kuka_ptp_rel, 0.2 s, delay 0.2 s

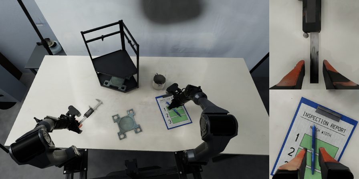R joints -6 97 -50 16 40 -51, 314 -255 70, 19 18 -96, 62 -79 -2, 24. L joints 28 81 -19 -40 29 103, 201 327 13, 29 -22 -93, -60 -80 0, 32. Camera -102 -38 920, 52 2 -86, 2 -100 -2

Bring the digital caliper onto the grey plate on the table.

R: GRIP(23.9)
L: GRIP(0.0)
